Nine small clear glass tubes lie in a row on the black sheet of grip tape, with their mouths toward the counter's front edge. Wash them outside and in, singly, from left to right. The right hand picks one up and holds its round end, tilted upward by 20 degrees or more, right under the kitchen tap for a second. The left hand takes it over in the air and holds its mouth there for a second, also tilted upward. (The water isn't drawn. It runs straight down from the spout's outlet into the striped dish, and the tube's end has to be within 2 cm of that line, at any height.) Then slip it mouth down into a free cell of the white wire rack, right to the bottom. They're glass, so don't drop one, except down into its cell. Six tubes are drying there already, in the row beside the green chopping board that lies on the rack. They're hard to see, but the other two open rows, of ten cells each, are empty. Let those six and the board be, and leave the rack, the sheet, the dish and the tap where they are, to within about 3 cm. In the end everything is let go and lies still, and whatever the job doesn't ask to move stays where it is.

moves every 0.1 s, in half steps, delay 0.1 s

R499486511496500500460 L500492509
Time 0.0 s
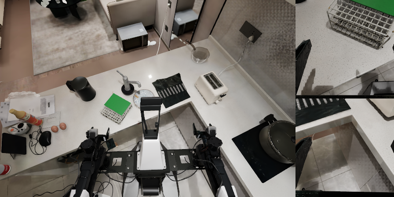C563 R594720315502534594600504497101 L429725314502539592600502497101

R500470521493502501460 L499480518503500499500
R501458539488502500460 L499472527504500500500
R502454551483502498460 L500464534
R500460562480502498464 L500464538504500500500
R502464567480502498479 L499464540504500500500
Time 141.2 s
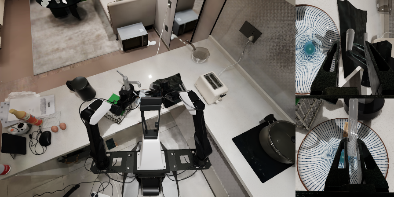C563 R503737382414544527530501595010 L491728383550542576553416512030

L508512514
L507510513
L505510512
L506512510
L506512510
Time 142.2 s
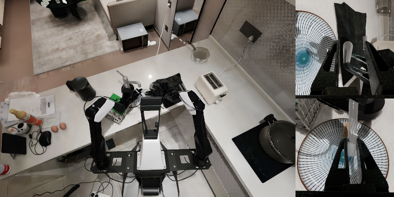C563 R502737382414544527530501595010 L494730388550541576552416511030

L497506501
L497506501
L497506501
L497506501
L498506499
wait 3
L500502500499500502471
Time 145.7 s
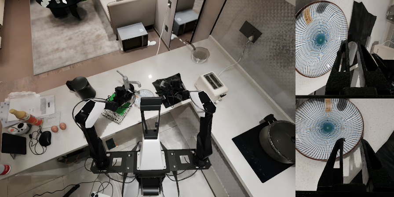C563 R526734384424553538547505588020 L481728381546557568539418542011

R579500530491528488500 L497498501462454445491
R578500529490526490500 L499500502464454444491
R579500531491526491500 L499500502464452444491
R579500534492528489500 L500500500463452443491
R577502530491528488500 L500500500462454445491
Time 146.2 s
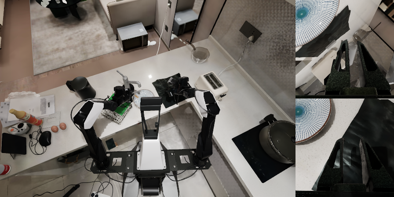C563 R544735391438563547565507576020 L480727381545557568472436572011

R576502532491528488500 L500500500462454445491
R576504532491528488500 L500500500479474468491
R577506530492526489500 L500500500497494494491
R577512530491526488500
R578518529488528489500
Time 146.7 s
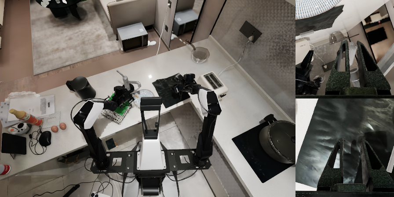C563 R561736398456572554581505559020 L480727381545558568439464571011

R573520529490526490500
R570520527490524490500
R560522524490522490500
R551522519490518492500
R540522515494514494500
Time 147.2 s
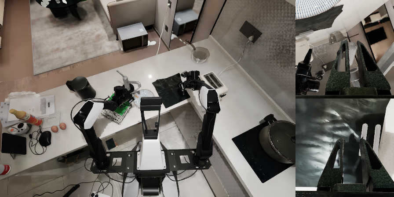C563 R576739404473579554591502542020 L480727381545557568439464571011

R536522513494512494500
R526524507495508497500
R519526506496506498500
R512526502
R508524502
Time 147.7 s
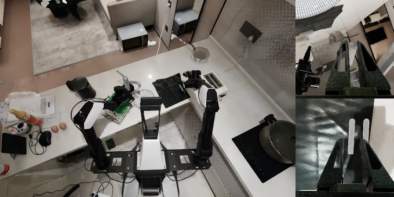C563 R581742406478582554593501536020 L480727381545557568439464571011

R507524499 L500498500521528532491
R507522499 L500500500542554564491
R507522499 L500500500549562572491
R506522501 L500502500548562572491
R507516499 L500500500548562572491
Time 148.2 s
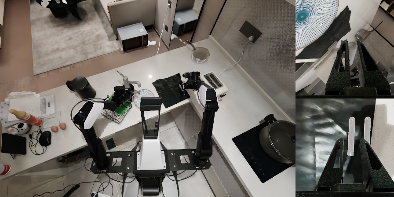C563 R582746407479582554593501536020 L481727382545557568492426567011

R507512499 L498500499549560572491
R506506501 L498502499549560572491
R506504501 L499504497547560573491
R506504501 L498502499547560573491
R506504501 L498500499548562574491
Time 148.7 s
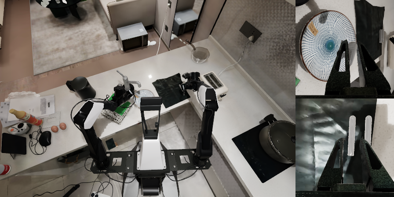C563 R582747406479582553593501536020 L481727382546556569571431510011

R506504501 L481494489532540545491
R506504501 L461488479515516515491
R506504501 L444480469513510509491
R506504501 L439476466515512510491
R506504501 L435482465515512510491
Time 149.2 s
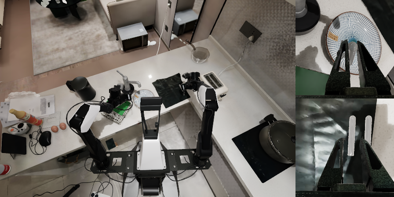C563 R582747406479582553593501536020 L474725377548555568586458473011

R506504501 L432486465515512510491
R504504500 L433492464515512510491
R504504500 L431494464515510510491
R504504500 L431496464515510510491
R504504500 L431498464515510510491
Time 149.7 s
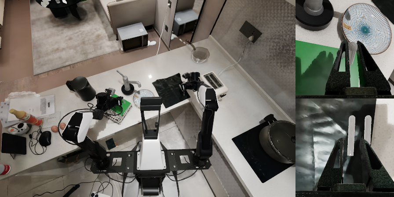C563 R582748406479582553593501536020 L460722368553550569585470456011

R504504500 L431498464514508512491
R504504500 L431500464516508513491
R504504500 L432500465517510511491
R504502500 L430504466514508512491
R504504500 L435504469512506511491
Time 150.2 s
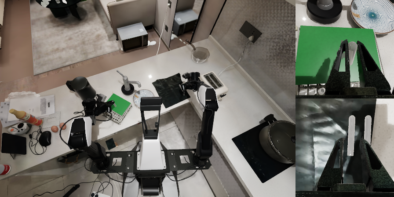C563 R582748406479582553593501536020 L445721359558544568580486442010

R504504500 L441504470510506510491
R504502500 L450508475508504507491
R504502500 L456510481506502506491
R504502500 L466512484504504505491
R504504500 L471512486503504504491
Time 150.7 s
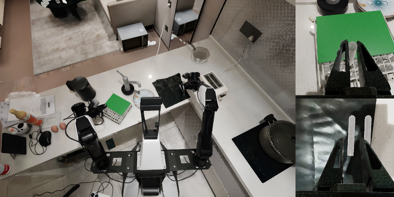C563 R582748406479582553593501536020 L434722352560542568575499434010

R504504500 L476512489
R504502500 L481512492500502500491
R502502501 L490514497
L496516500
L500516500501502498491
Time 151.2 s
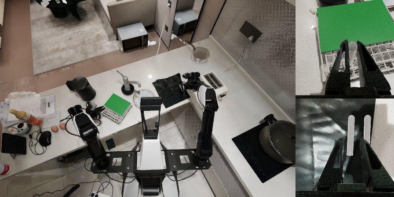C563 R582748406479582553593501536020 L430725350561542567573501432010

L502518496
L501518498496502498491
L505516498496504498491
L504510500
L503506499
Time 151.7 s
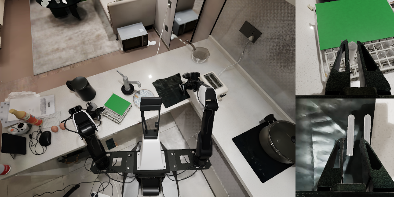C563 R582748406479582553594501535020 L430728350562542566572501431010

hold
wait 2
L503504499
L503504499
L502506501501502498491
L500508500
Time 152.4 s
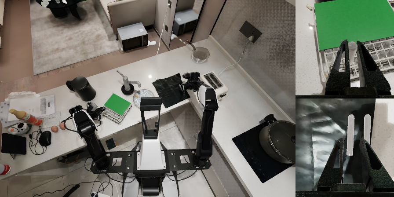C563 R582748406479582553594501535020 L430729350563542566572501430010

L501512498498502499491
L501510498
L501514498500504500491
L503516499
L500514500
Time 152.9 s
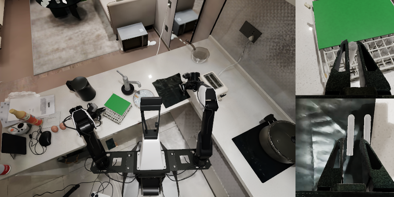C563 R582748406479582553594501535020 L430731350564541565570502429010

L501506498
hold
hold
hold
R503514495 L500506500498502499491
R505528491 L500512500
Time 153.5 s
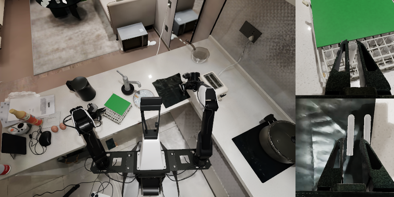C563 R582748406479582554594500535020 L430733350565542564570502428011

R504538489 L500516500
R503536490 L502514501500504500491
R501530494 L502514501
R500526496 L500512500
R498520499 L500512500
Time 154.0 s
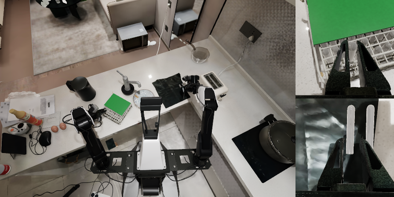C563 R583755405480582554594500535020 L430736350566542562568501427011

R498520499 L500512500501502498491
R498512499 L501510498
R498512499 L501510498
R498512499 L502508501500502500491
R498516499 L503510499
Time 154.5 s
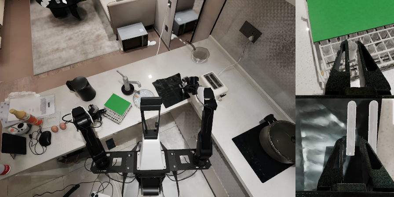C563 R583759405480582554594500535020 L430738350566541562568502426011

R498518499 L500512500498504499491
R498512499 L500508500
R498506499
hold
hold
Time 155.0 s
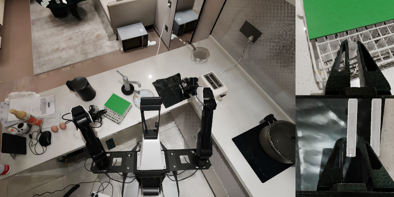C563 R583761405480582553594500535020 L430740350568542561567501425011

hold
R498500499500500500480 L500500500500500500521
R498500499500500500480 L500500500500500500521
R500500500500500500490 L500500500500500500515
R500498500500500500491
R498498499500500500491
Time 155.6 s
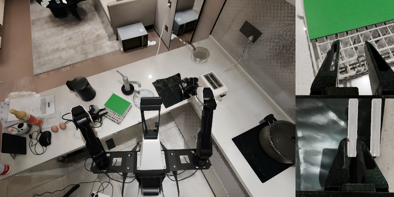C563 R583761405480582553594500535010 L430740350568542561567501425030

R498498499
R497498501
R498482499 L500482500500496500500
R500464500 L500466500500492500500
R494440499 L507446504500488500500
R491418504506498501491 L511436508499484497500
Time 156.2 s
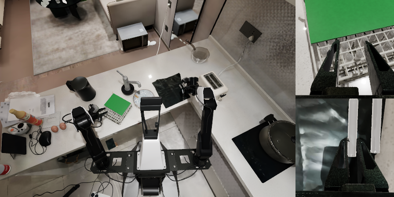C563 R583759404480583551594501535010 L431736350566542562569498428030

R469422499509490505491 L532446517496482491500
R447436492511482508491 L553464524488480484500
R429456484511478508491 L568480526485484481500
R426466480510478508491 L570486527486486479500
R423472478510478510491 L572490528486486476500
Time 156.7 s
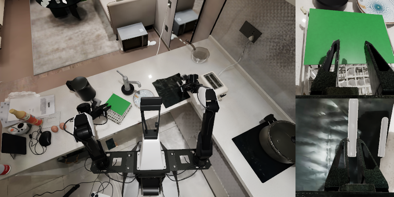C563 R574747402471579554590503544010 L439727357558542570581480444030

R424472481510478510491 L572492528486486476500
R425478479510476510491 L572496528486488476500
R424478481510476510491 L572500528484488475500
R425484479510478510491 L571502529481486476500
R423484478510478510491 L570500531481486476500
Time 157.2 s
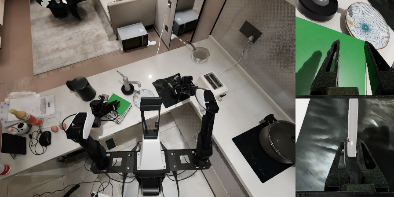C563 R557743398455572553579506560010 L455727364555541573581455463030

R424486477510476510491 L571500532484488475500
R423486478510476510491 L570502531484486475500
R425488479510476510491 L570502531481486476500
R424492477509476509491 L570500531483486477500
R424496477509478509491 L562502529485486478500
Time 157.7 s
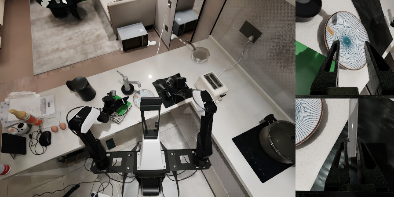C563 R539740393439563549566506575010 L471727373553541574573433485030

R422498476509476509491 L557504524485488481500
R422498476509476509491 L548504521488490484500
R424498477507476508491 L541502520490492485500
R427496479507478508491 L533502515491492488500
R433494481509480509491 L528502515491494491500
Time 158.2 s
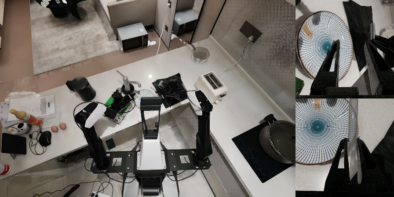C563 R522739387426555540550504587010 L482727378552541575562422500030

R442496485507482508491 L523502512495496493500
R450498487505486507491 L519502511495494493500
R460498490504488505491 L516502509494494494500
R463498489504488505491 L514500508496496495500
R468496492503492504491 L512500507497496496500
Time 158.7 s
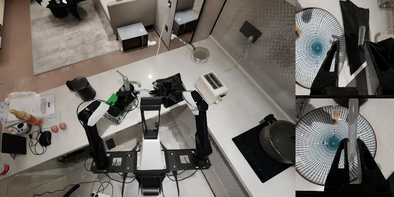C563 R510738384419548533539502592010 L487728381551542575557418507030

R474498490503492504491 L512502507496496495500
R479498493504492502491 L514502508496496495500
R481498494504494502491 L513502509496496495500
R481496494 L509502505
R479498493501494503491
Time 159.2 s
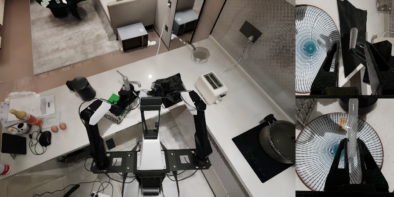C563 R506738383416546530534501594010 L490728383551542575553416511030

R481496494503494504491
R482498495503494504491
R487498495
R492498498
R494496499
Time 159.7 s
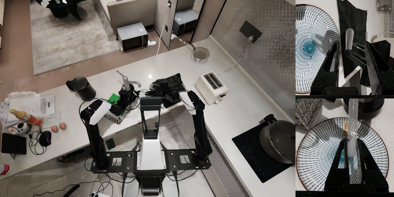C563 R503738382415544527531501595010 L491728383550542575553416512030

R495496497
R496496498
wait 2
L503504506
L507508513
L507510513
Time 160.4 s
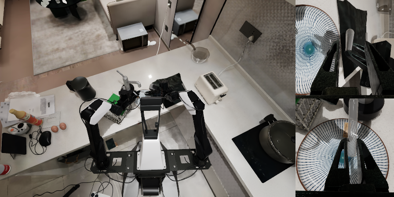C563 R502737382414544527531500595010 L491728383550542575553416512030

L505510512
L505508512
L505506512
L503506511
L503508511
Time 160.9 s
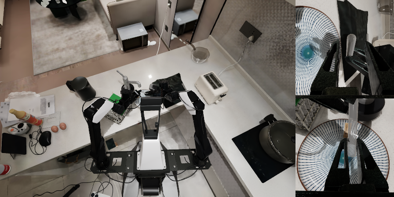C563 R502737382414544527530500595010 L493730386550542575553416512030

L502508513
L502508513
L500504509
L497502505
L496500503
